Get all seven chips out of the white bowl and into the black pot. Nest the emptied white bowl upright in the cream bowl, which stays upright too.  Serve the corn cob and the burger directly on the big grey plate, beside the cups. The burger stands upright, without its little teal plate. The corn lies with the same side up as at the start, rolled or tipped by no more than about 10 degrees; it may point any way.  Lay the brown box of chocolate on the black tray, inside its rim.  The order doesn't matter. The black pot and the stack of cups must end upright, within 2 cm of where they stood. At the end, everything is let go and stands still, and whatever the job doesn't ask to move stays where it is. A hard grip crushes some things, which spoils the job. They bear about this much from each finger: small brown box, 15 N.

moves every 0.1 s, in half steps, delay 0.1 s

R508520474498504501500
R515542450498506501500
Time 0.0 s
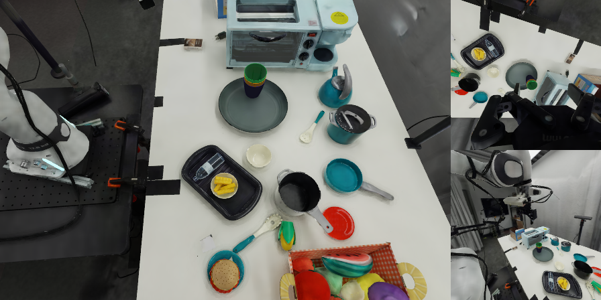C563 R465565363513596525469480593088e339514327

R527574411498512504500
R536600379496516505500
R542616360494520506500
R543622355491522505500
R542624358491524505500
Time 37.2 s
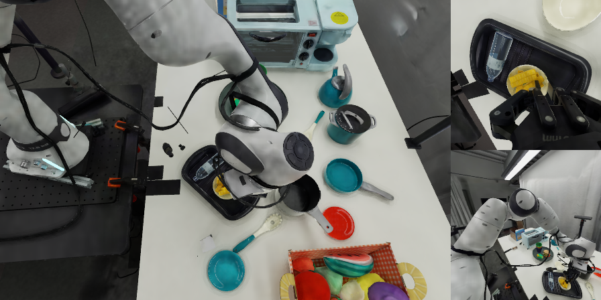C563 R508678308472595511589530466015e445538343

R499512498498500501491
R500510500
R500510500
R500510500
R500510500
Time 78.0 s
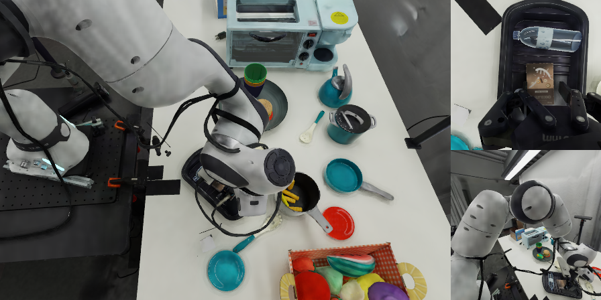C563 R503684313474594522564499577062e441535321

R493492500
R493492500
R493492500
R495492499
R496492498
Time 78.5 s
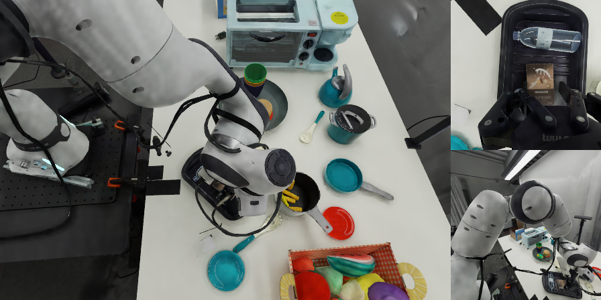C563 R503684313474594522564500577062e441535321

R496492498
R496494498
R497494499
R496498500
R496500500
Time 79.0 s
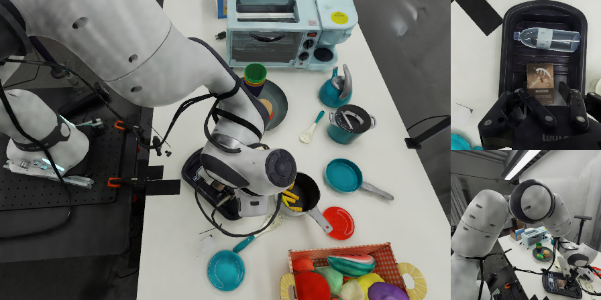C563 R503683312474594522564500576062e441534321

R494500501
R494502501
R496500500
hold
hold
hold
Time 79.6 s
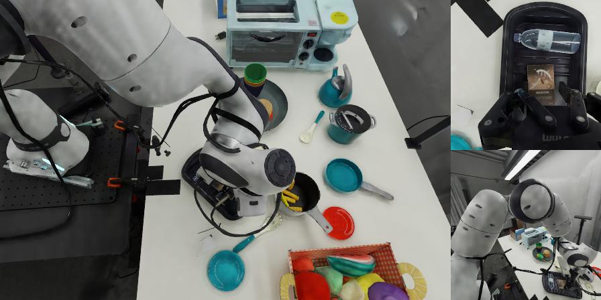C563 R502683313474594522565500576062e440534321

hold
R508476493
R514452488
R519410485
R523374480
R522350482
R519338485
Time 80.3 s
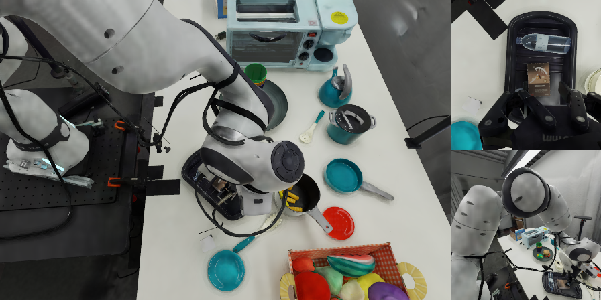C563 R504671311474594522564500576062e436529322

R513354490
R506374494
R505422497
R505464497
R505494497
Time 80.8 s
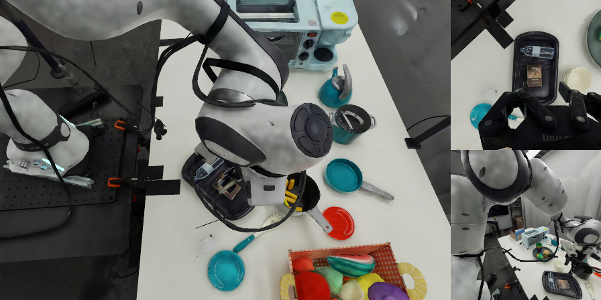C563 R505646310475594522565499576062e425519325

R505508497
R505510497
R507510496
R508508498
R510506497
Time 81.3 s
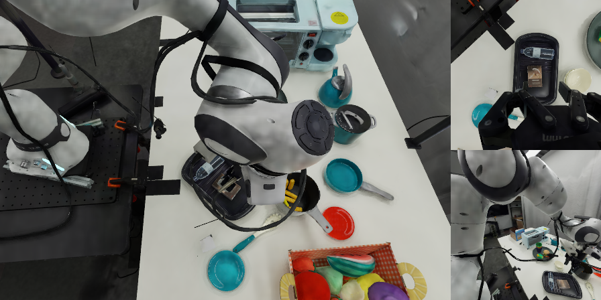C563 R505646310474594522565500576062e425519325

R511502498
R508500498
R506498499
hold
hold
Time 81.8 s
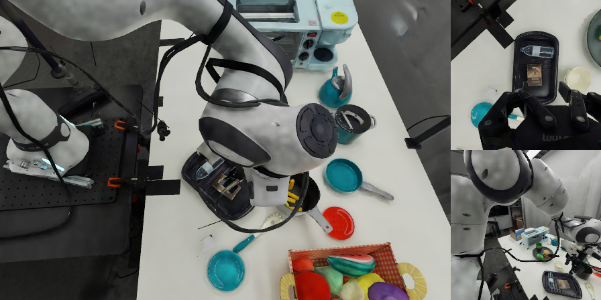C563 R506646309474594522565500576062e426519324

hold
hold
hold
hold
hold
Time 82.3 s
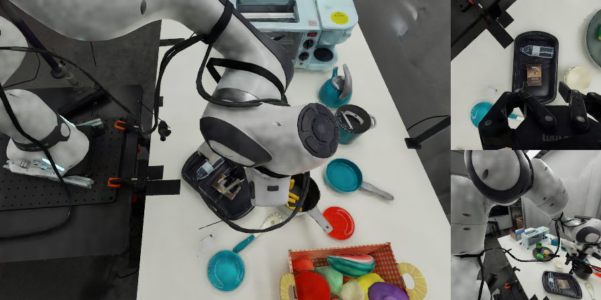C563 R506646309474594522564500576062e426520324

hold
hold
hold
hold
hold
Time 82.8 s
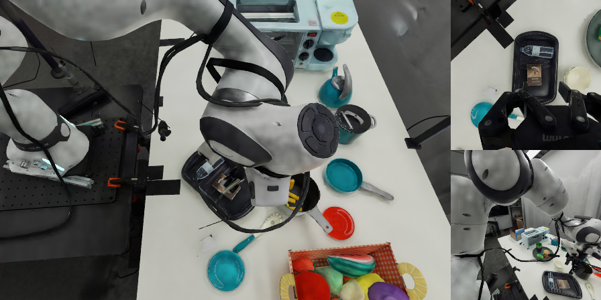C563 R506646309474594522564500576062e426520324

hold
hold
hold
hold
hold
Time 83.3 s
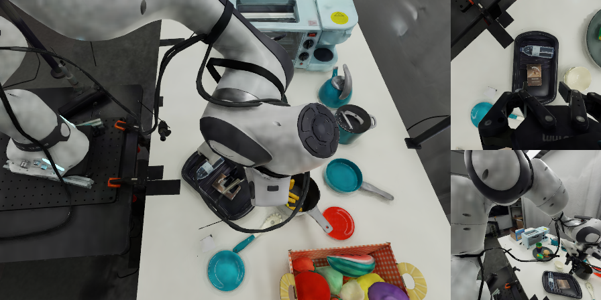C563 R506646309474594522564500576062e426520324

done
